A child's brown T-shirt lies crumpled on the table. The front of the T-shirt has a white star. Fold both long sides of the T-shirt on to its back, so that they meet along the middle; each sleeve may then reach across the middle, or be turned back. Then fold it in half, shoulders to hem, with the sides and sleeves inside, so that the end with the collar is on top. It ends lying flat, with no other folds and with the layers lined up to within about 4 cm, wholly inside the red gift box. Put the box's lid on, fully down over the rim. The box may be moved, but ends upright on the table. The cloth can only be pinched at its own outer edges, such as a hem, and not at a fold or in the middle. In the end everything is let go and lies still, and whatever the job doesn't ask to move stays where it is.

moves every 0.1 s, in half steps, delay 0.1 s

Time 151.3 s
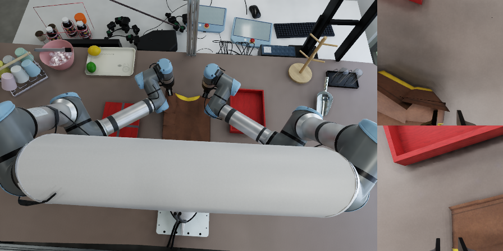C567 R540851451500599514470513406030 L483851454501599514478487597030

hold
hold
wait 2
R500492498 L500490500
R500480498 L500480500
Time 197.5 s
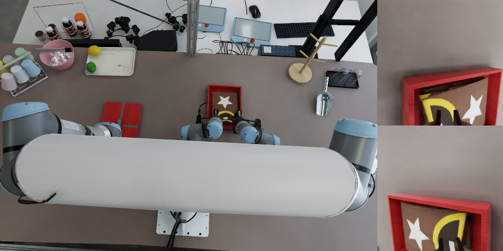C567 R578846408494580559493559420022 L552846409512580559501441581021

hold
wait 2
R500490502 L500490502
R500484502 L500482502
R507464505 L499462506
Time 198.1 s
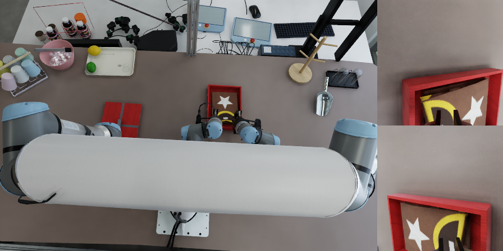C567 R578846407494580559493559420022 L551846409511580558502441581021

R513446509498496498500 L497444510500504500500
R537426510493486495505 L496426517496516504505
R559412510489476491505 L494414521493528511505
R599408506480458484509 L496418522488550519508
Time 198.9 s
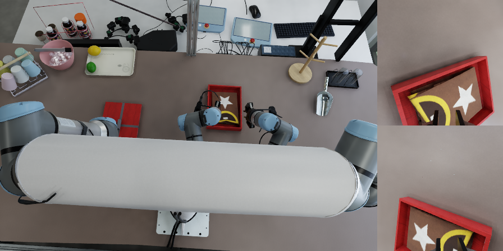C567 R598830409489589545522546414031 L550832412517587546536451579029

R717428480452398465507 L508452519470616541506
R719430478450398465509 L506456519470618543508
R717432478450400465507 L506458519468618543506
R697440480455410468507 L506458519470616543507
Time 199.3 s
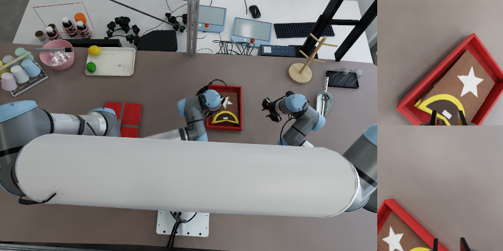C567 R624822407491597522563522425038 L550828414517595526577471557036

R677446484459418474506 L504458520470616543505
R637456488468436481500 L504460518472604537506
R602466492477452486500 L504464516475592533505
R564476494485470491500 L503470514481572526500
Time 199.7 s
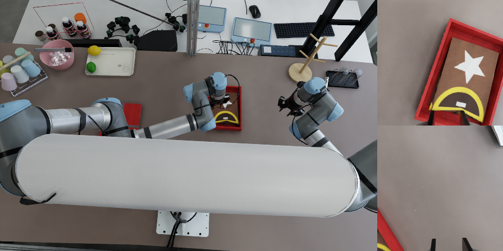C567 R644816405498600504585504447044 L551824416507599507598491518041

R538484496491482495500 L503474512486554520500
R520490498496490496500 L503480508491534513500
R508494501 L503486506495520507500
R504496502 L504488504496510502500
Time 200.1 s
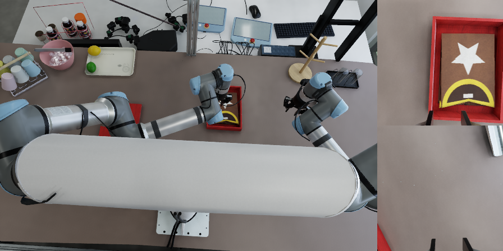C567 R648815404500600500588500453044 L551822417500600501600500497043

L504492504
L504492504
L504494504
L502494502
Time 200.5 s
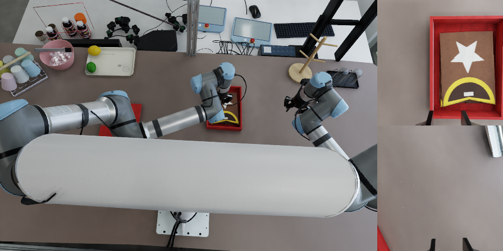C567 R648814405500600500589500454044 L551821417500600499600500494043

hold
hold
hold
hold
hold
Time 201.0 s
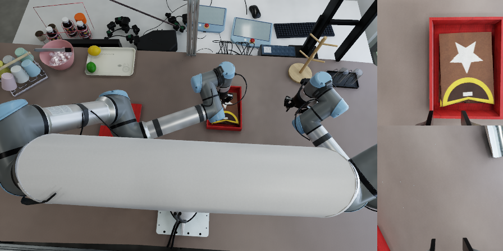C567 R648814405500600500589500454044 L551820417500600500600500494043

hold
L498504500
L496506500
L496506500
L498504500
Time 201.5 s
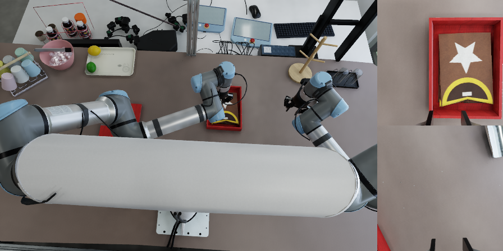C567 R648814405500600500589500454044 L551820418500600500600500495043

hold
hold
hold
hold
hold
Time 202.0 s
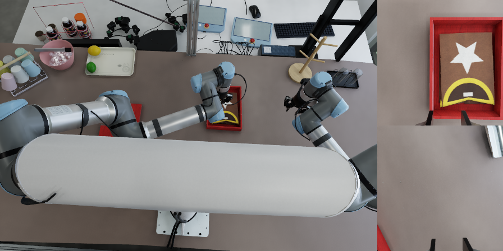C567 R648814405500600500589500454044 L551821418500600500600500495043

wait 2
L490500497502500500500
L475502494504500500500
L437506488510500499500
L400512484512500501500
L349518475518500500500
L308522469524500500500
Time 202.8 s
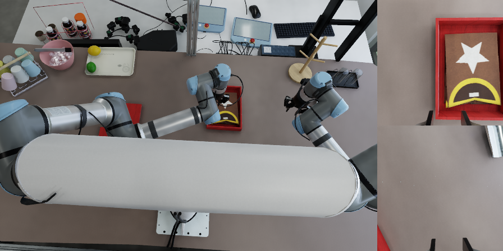C567 R648814405500600500589500454044 L543822417500600504600500494043

L275524464528500499500
L255526461530500499500
L242526458532500499500
L236524458532498499500
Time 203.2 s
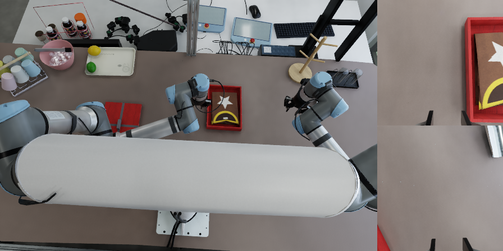C567 R648814405500600500589500454044 L516825413501599515600500494043

L232524457534498497500
L232522457534498497500
L232522457534500497500
L234522457534500499500
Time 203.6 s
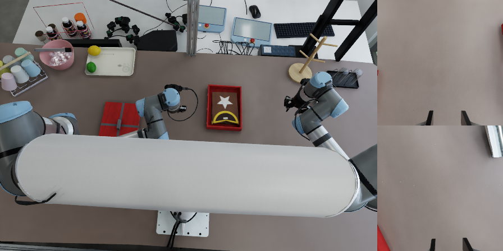C567 R648814405500600500589500454044 L484829408501596529600500495043

L234520457534500499500
L234520459534500499500
L243524460532500497500
L251530461530500497500
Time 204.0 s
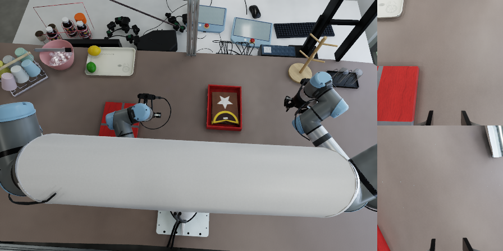C567 R648814405500600500589500454044 L452833403502591542600501494043

L273542463526500497500
L293552465520500498500
L332558471514500499500
L363564478510500499500
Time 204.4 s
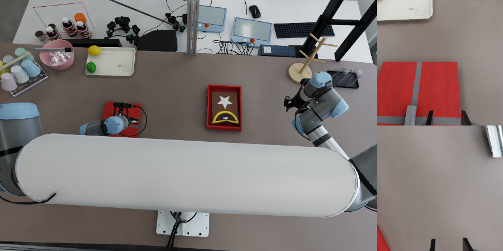C567 R648814405500600500589500454044 L426838399503586551600500494043

L400556484
L431546489
L455530492
L473518495
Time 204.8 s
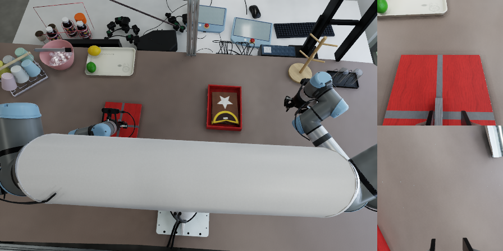C567 R648814405500600500589500454044 L415845397503585553600500494043

L486510497
L492506499
L496502498
hold
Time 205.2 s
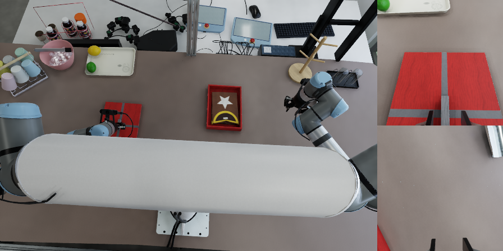C567 R648814405500600500589500454044 L413846397503585553600500494043

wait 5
L502504500
L502510500
L502524500
L502538502
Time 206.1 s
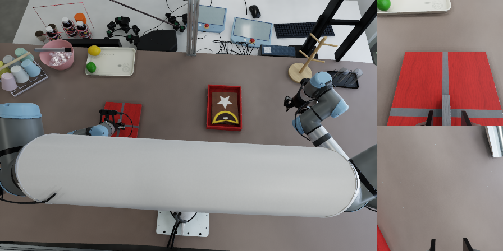C567 R648814405500600500589500454044 L413846396503585553600500494043

L502546504500500500496
L501550506
L501544508
L501536508
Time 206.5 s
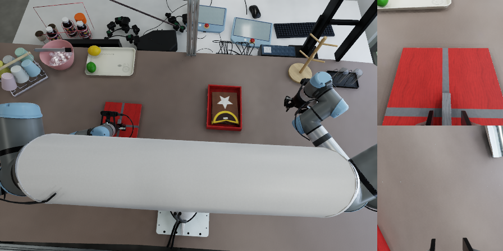C567 R648814405500600500589500454044 L413852397503585553600500494042

L501524506500500500460
L502514504500500500460
L502508502500500500460
L502504502500500500460
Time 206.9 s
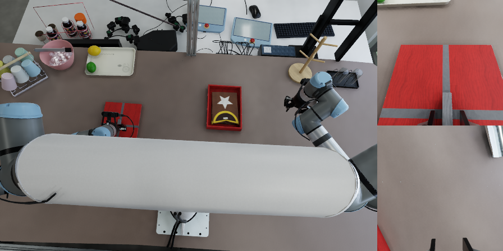C567 R648814405500600500589500454044 L413854397503585553600500494031

L502502502500500500468
L500502502500500500485
L500502500500500500485
L500502500500500500485
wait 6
L498494498
L498488498
L504470500
L512452501
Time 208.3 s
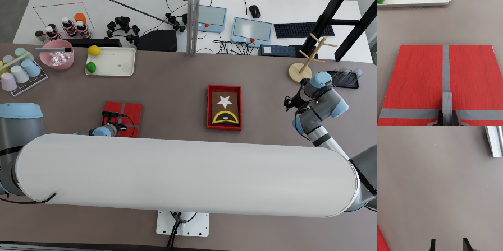C567 R648814405500600500589500454044 L413854398503585553600500494015

L539438510
L566430517
L613438527
L654446535
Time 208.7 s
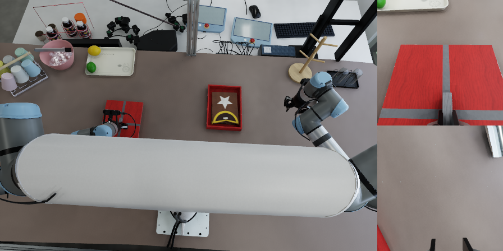C567 R648814405500600500589500454044 L419847399503585553600500494015

L689460543
L714470549
L728476551
L734482553
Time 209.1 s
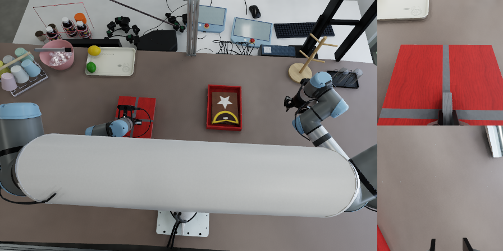C567 R648814405500600500589500454044 L442843404503585553600500494015

L738484552
L742486552
L743486554
L745486554
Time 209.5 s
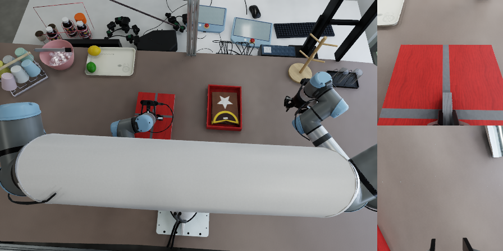C567 R648814405500600500589500454044 L470842410503585553600500494015

L745486554500498500490
L745486554
L744486552
L744486552
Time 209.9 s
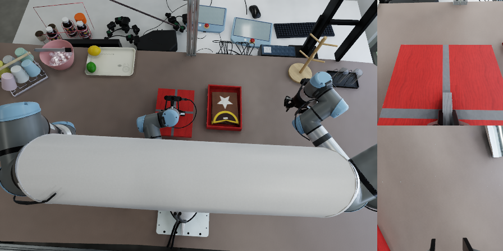C567 R648814405500600500589500454044 L500841417503585553600500495015

L738488550
L734488551
L724492548
L716496546
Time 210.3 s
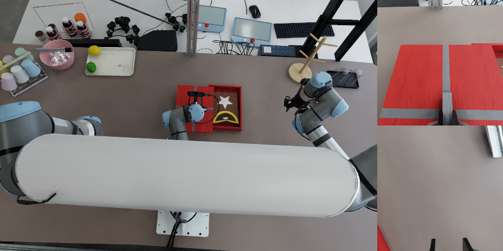C567 R648814405500600500589500454044 L528840423502585553600500495015

L701502544
L689506541
L666508535
L646508529
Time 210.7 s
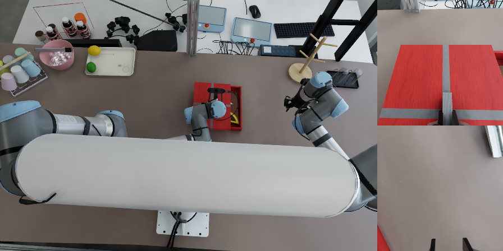C567 R648814405500600500589500454044 L552841429502585553600500495015

L611504523
L582502516
L553500511
L531498505
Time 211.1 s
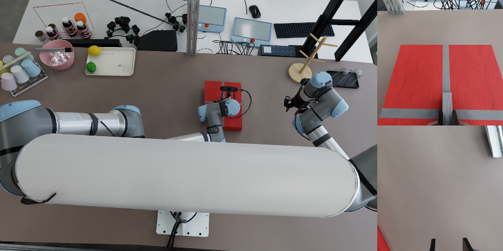C567 R648814405500600500589500454044 L565842431502585553600500495015

L518498502
L510498501
L506498501
L504498500
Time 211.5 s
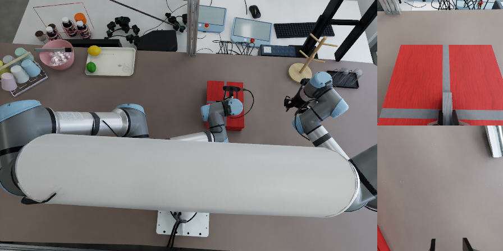C567 R648814405500600500589500454044 L567842432502585553600500495015

L502496500
hold
hold
hold
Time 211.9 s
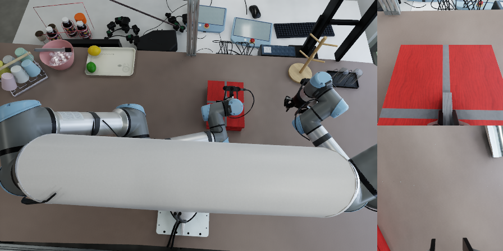C567 R648814405500600500589500454044 L567842432502585553600500495015

hold
hold
L496504500
L496506500
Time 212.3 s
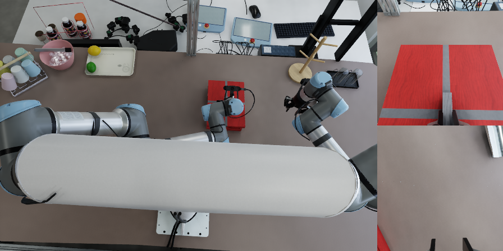C567 R648814405500600500589500454044 L567841432503585553600500495015

L496506500
L498504500
hold
hold
hold
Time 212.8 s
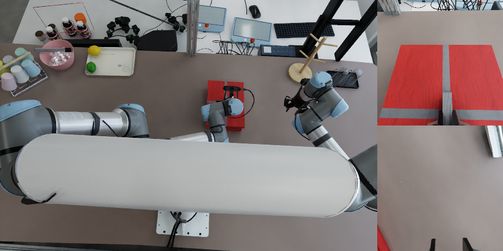C567 R648814405500600500589500454044 L567842432502585553600500495015

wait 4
L502500500
L502502498
L502510496
L502518496
L502526496
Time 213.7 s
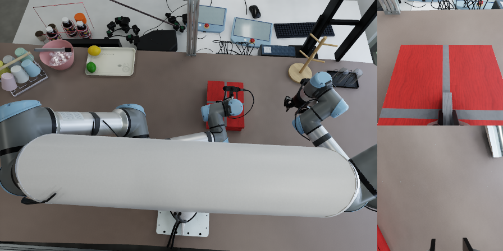C567 R648814405500600500589500454044 L566843431502585553600500495015

L502532498
L504528498
L502524500
L502516500
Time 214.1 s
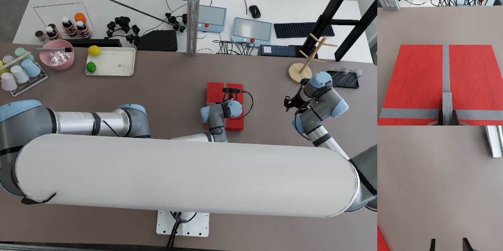C567 R648814405500600500589500454044 L566847431502585553600500495015

L502508500
L504502500500500500524
L504500500500500500524
L504498500500500500524
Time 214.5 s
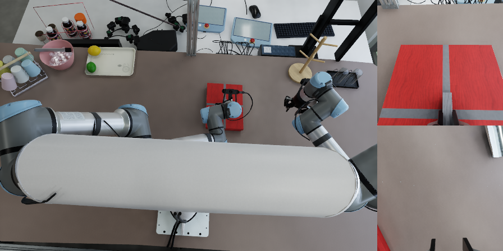C567 R648814405500600500589500454044 L566848431502585553600500495015

L504498500500500500524
L502498500500500500522
L502498500500500500506
hold
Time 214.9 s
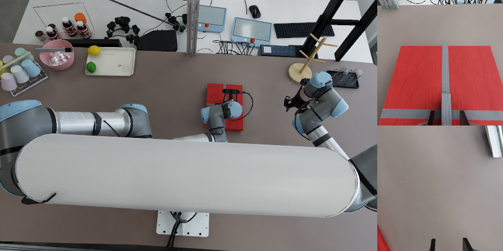C567 R648814405500600500589500454044 L567848431502585553600500495039

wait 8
L498488500
L498474500
L498436500
L494406503
L494376505
